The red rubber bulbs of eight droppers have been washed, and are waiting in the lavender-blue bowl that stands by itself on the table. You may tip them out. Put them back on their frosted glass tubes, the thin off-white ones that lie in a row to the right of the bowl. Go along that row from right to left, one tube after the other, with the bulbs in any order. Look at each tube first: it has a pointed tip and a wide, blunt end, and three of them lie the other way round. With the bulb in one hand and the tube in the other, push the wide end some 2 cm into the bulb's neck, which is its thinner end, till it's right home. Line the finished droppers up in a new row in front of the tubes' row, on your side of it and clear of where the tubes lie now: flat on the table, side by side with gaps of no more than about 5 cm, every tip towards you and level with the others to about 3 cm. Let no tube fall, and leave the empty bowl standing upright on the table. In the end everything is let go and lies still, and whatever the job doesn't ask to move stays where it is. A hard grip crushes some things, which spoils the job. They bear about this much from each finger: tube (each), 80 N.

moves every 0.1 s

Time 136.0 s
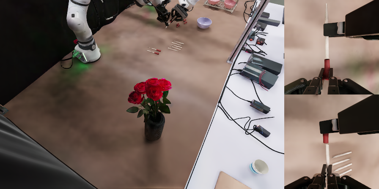C556 R555689555548584473572445458005e450569506 L564689573449584521427446542012e587586670

R499502499
hold
hold
hold
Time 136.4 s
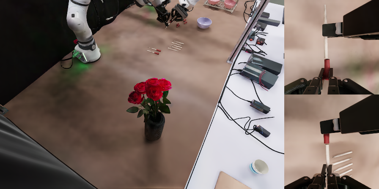C556 R555690555547584473572445458005e450570506 L564689573448583520428445543012e587586670

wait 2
L500500498
L499500496
L499500496
L500500496
L500500497
L501500497
L501500497
L501500497
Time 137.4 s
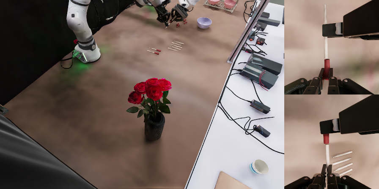C556 R555690555547584473572445457005e450570506 L564690573448583520428445543012e586586670

L500500497
hold
hold
hold
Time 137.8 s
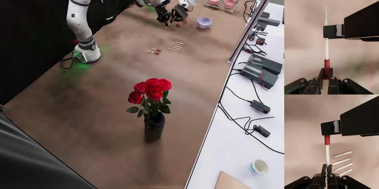C556 R555690555547584473572445457005e450570506 L564689572449584520428446543012e586586669

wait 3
L499500499
L498500498
L497500496
L497501495
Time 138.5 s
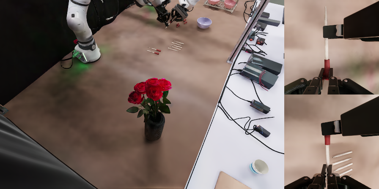C556 R555690555547584473572445457005e450570506 L564689572449584520428446543012e586587669

L495501492
L494501490
L492502487
L490502484
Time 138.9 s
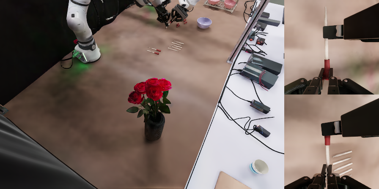C556 R555690554547584473572445457005e450570506 L564689571449584521428445543012e585587668

R500499502 L487502481
R500499503 L486501479
R501498504 L485501477
R501499504 L485499477
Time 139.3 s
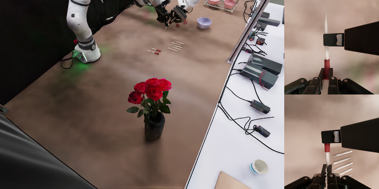C556 R554690554547584472572446458005e450570506 L562690568449583522429445544012e584589665

R501499502 L489500481
R502499502 L491500483
R502499502 L492500485
R502499502 L492500486
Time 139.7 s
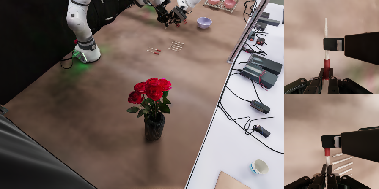C556 R554690554547584472572446457005e450570505 L561690566449583522429445543012e584590664

R501499503 L492500487
R501499503 L492500488
R501499503 L492500488
R501499503 L492500488
R501499503 L492500488
R501499503 L492500488
R501499503 L494500490499498499525
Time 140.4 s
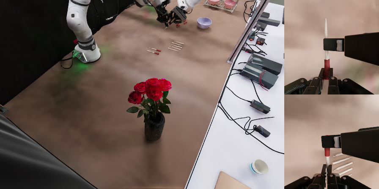C556 R554690554547584472572446457005e450570505 L561690566449583522429445543012e584591664

R501499503 L495499492499498499525
R501499503 L502499504499498499525
R501499501 L511498517499498499514
R500499497501503500495 L521498532
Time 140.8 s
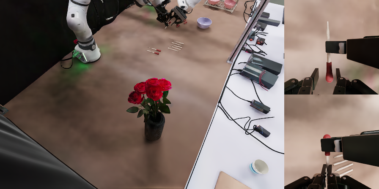C556 R554689555547584473573446458005e450569505 L562690567448583522429445543037e585590665

R499500494503505500495 L529497546498500499500
R491500484510516501495 L535496557493507498500
R482500474518526502495 L537495563488513496500
R470501461525540504495 L538496564482524493500
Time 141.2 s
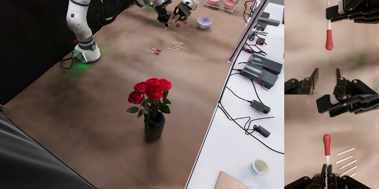C556 R554690553543587476565452441005e449569503 L573689579448583519433447551037e588584675

R460501450529549505495 L538498564477533489500
R452505444530556506495 L540502565474542485500
R447508443529560507495 L541504566474547482500
R445516444526562509495 L542510567476551481500
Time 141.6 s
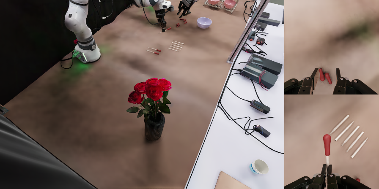C556 R544693537525596485522480405005e445564496 L585688593462592511456471585037e587573691

R445522446523563511495 L543515568478553480500
R451530454518557512495 L543522567480554479500e467463545
R457535461515551511495 L543526565483554478500e468469541
R468537474510537508495 L538528560487550479500
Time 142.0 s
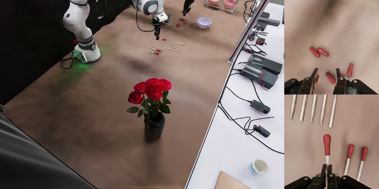C556 R532701522508599494468497405005e442562491 L599693610482598504503497600037e583565704

R477538485507525506495 L532527554491545480500
R485537495504515504495 L521522540494535484500
R491535501503509503495 L512518528496526488500
R494530503502505502495 L506511517498516491500
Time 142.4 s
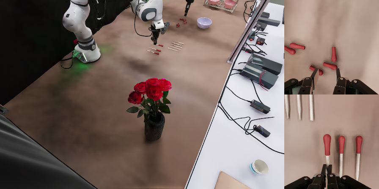C556 R528709519504600497455499411005e445564489 L606701621494600500534502594037e581563710

R496524503501503501495 L503507510499510493500
R498517502 L502503506500507494500
R499512501 L501501505500506494500
R500510500 L501501505500505495500
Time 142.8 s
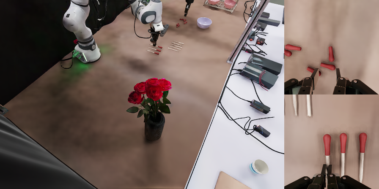C556 R527713520504600498454500411005e448565489 L607702622496600500538502593037e581563710

R500509499 L500501505500505495500
R500509499499502500516 L500501505500505495500
R500509499499502500516 L500500505500504495500
R500509499499502500516 L501499505500502496500
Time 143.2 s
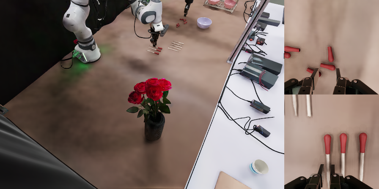C556 R527713520504600498453500412018e448565489 L606702622499600500541501591037e580562710

R499508499499501501505 L502499504
R499508499 L502499502
R500507499
R501505499
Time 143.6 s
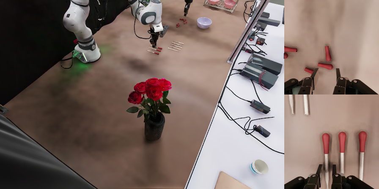C556 R526715519503600498453499412021e448566489 L607702623501600500542499591037e578561709

R502503500
R503501500
R502499500
hold
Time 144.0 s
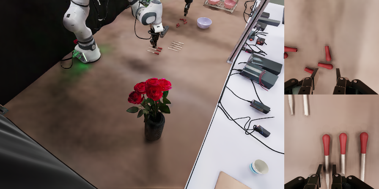C556 R527715520503600498452499412021e449567489 L607702623502600500542499591037e578561709

hold
hold
R499493500
R499486500 L499501498
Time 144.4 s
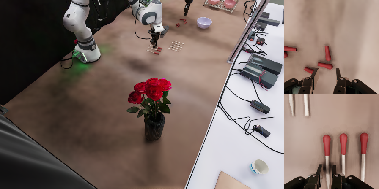C556 R528715520503600498452500412021e449567489 L607702623502600500541499591037e578561709

R500475499500499500500 L499501498
R499464499500497500500 L498501498
R505460495500486501500 L499500498
R511459492499474502500
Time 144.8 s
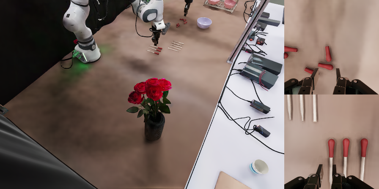C556 R531709520505600497459499409021e447565489 L607702623501600500541500591037e578561710

R524469488500457504500
R534480486500444505500
R543490486501435506500
R549499488501431506500
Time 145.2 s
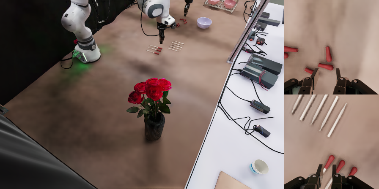C556 R541701514505600496514495401021e448566485 L607702623500600500541500591037e579561710

R553505490501428506500
R556508490501427506500
R557507491502426506500
R558505491503426505500
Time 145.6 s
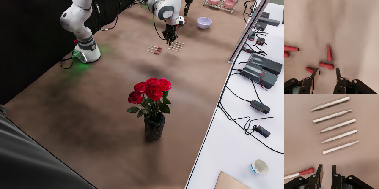C556 R557702509503600496578496438021e458576478 L607702622501600499541500591037e579561710

R556503492503431505500
R552501492503435504500
R541500496503450504500
R530499500504463503500
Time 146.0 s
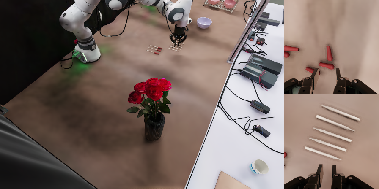C556 R571704505501600497600499494021e466587474 L607702622501600499541500591037e579561710

R517498503504477502500
R508496505503486502500
R502495505503492502500
R499494505502494502500
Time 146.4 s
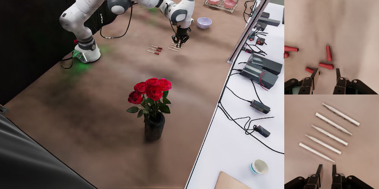C556 R574705505501600498600499506021e468591473 L607702623501600500541500591037e579561710

R499493505502495502500
R499494505502496502500
R499495504502497501500
R500497502502498501500
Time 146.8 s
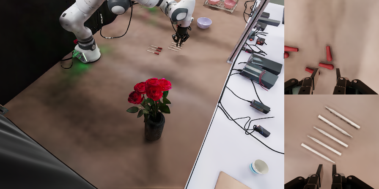C556 R574703507500600499600500509021e468591473 L607702623501600500541500591037e579561710

hold
hold
R499502501
R499501502
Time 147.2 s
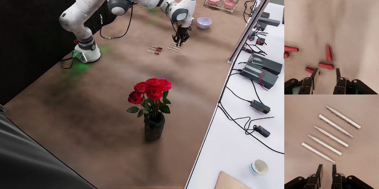C556 R574703506499600500600501510021e468592472 L607702623501600500541500591037e579561710

R499500502
hold
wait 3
R499499501500496500500 L497502502
R498499501500492500500 L495503503
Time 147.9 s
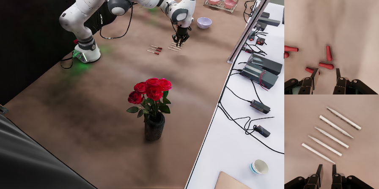C556 R574703507499600500599501512021e468592472 L607702623501600500541500591037e579561710

R495499503500480500500 L490508506
R492499504500470500500 L485513508
R488500504500461500500 L484519509500501500500
R485502503499456500500 L485524507
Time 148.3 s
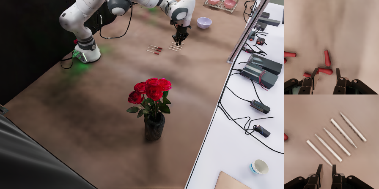C556 R573702509499600501591500541021e468592472 L605704625500600501543499590037e579562710

R482506502499453500500 L488527504
R481510502499452500500 L490527500
R482515502499456500500 L491524497
R484519502499461499500 L493521496498498501500
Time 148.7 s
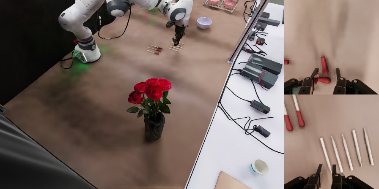C556 R569704509498600500562501578021e467592469 L603710626501600501544498590037e582564708

R488523502500473499500 L495516496498498501500
R491525502500483499500 L497513495
R494524502500491498500 L499510495
R496523502500494498500 L499509494
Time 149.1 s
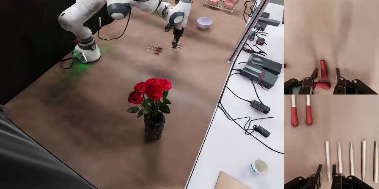C556 R568710510498600500548501588021e468594467 L602713627500600501544499590037e584565707

R497519501500496498500 L499508494
R497516499500497498500 L498507494
R498512498 L498506494
R498510497 L498506495
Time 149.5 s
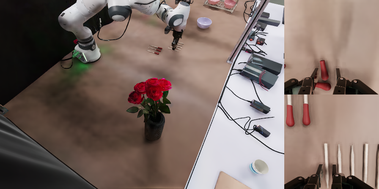C556 R567713511498600501547500588021e469596467 L602714626500600501544499590037e585566707

R498509497 L498505495
R498508498 L498505495
R498508498 L498504496
R498508498 L498503497
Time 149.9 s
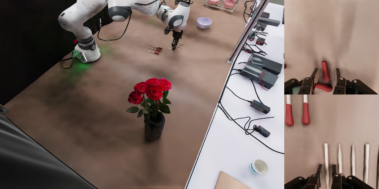C556 R567714511498600501547500588021e469597467 L602715625500600500543500590037e585566706

R498507498 L500501498
R498506498
R498506498
R498505498
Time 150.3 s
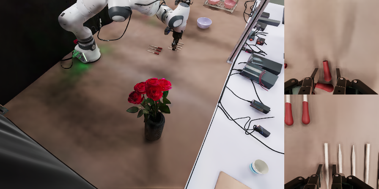C556 R567715510499600501546500589021e469597466 L602715625500600500542500591037e585567705

R497505499
R497503499
R497501499
R499499499
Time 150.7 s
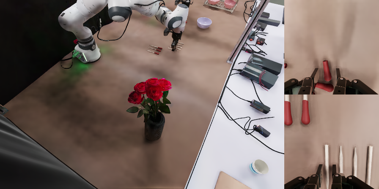C556 R567717510500600501545500589021e469597466 L602715625500600500542500591037e585567705

R499498499
R500497498
R500497498
R499497498
R499497499
R499497500
R499497500
R499498500
R499498500
hold
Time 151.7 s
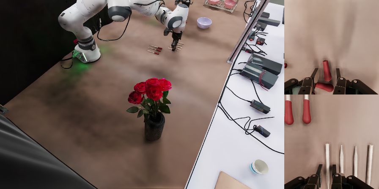C556 R567716510500600500545500589021e469597466 L602715625500600500542500591037e585567705

hold
hold
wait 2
R499502500
R499503500
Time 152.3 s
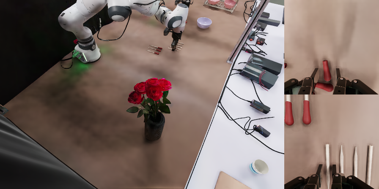C556 R567716510500600500545500589021e469596466 L602715625500600500542500591037e585567706

R500503500
R500502500
R501502500
R501502500
R501502500500500500479 L499500501500500500464
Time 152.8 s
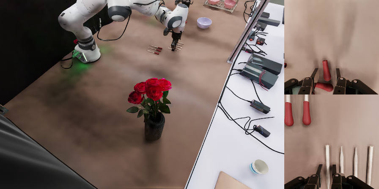C556 R566716510500600500545500589021e469596466 L602715625500600500542500591036e585567706

R501502500500500500479 L499500501500500500464
R501502500500500500480 L499500501500500500466
R501502500500500500495 L499500501500500500481
R501502500500500500495 L499500501500500500486
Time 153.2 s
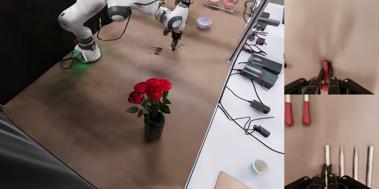C556 R566716510500600500545500589005e469596466 L602715625500600500542500591013e585567706

R501502500500500500495 L499500500500500500487
L500500500500500500488
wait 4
R501497500 L500495500
R501491500 L500490500
R501477501500501500495 L499477499
R500464502499503500495 L499466500501498500490
R497449509498511497495 L494456497503490503490
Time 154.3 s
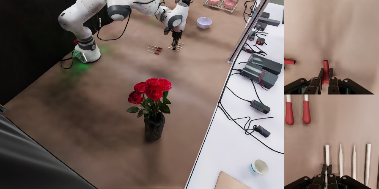C556 R568713510501600500547500588005e468594467 L601709623498600497541503591013e584565709

R492440517497518495495 L490451494506483505490
R483438529496531490495 L481450484510472510490
R475441538495540486495 L475451472513463514490
R476457531496532488495 L481463473510470511490
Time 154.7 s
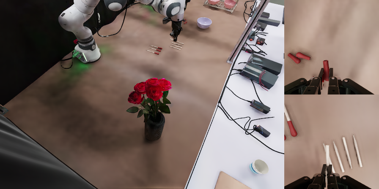C556 R567698520511599495572495570005e463584472 L596696619488599504515498599013e577561709

R475468529496533485495 L477471464512465513490
R482480516497526487495 L481483473509474510490
R484485518498530484495 L474486465513466514490
R487488514499525486495 L478490471509475513490
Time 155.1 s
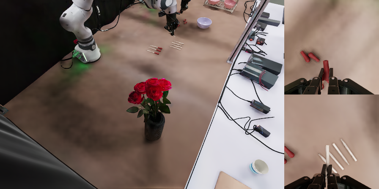C556 R562692528522597488588485544005e457575481 L591691613480597510486487598013e578562704

R487489521500529483495 L471493461514467516490
R489489519501525485495 L476496468510475514490
R488489524502529482495 L469498460515467517490
R489489520502525484495 L474499468511475515490
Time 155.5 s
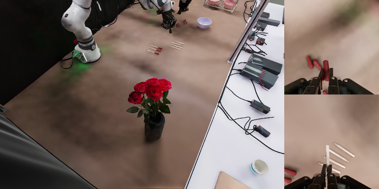C556 R559692536533593481594470517005e454571489 L586689606468594514461473588013e582566697

R488489526504530481495 L468499458517469514490
R490489521505524484495 L474499465513477511490
R489489526507528482495 L466498455518470512490
R492489519506523485495 L472498464513478510490
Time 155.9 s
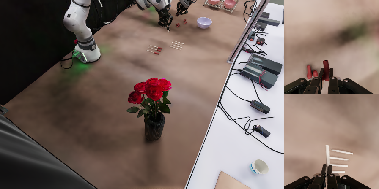C556 R556692544542588477588455488005e453570496 L580690597457589517441459570013e586572689

R492489523508525486495 L467498455514476508490
R492489525509526487495 L462498447515475506490
R496489522507522489495 L461497445514478505490
R500489519505516492495 L461498446511484504490
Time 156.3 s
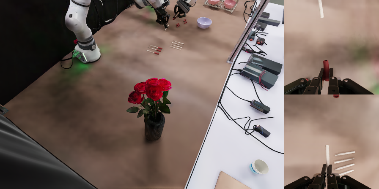C556 R553692553545585475577448463005e452570501 L572690585453586518428451549013e587578680

R506488512502510495495 L469498456507490505490
R509489506500505497495 L476499467504494505490
R509491502500503498495 L485499479503496506490
R508494500 L491499488502497506490
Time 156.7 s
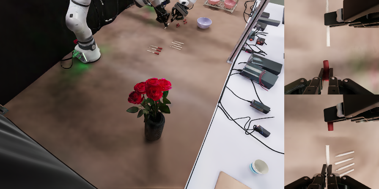C556 R553690555547584474573446458005e451570502 L566690576452586518426450544013e585582674

R506495501 L492499492502498505490
R505495502 L492499493502498505490
R505495503 L490499494502498505490
R504496502 L489499494502498505490
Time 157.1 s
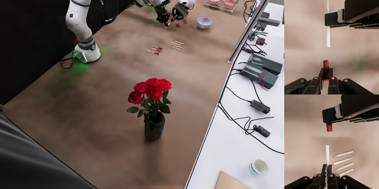C556 R554689554547584474573446458005e451570502 L566689576451585518426448543013e586582673

R503498502 L491500494502499504490
L493501495501500503490
L496500496
R500502500 L499500498
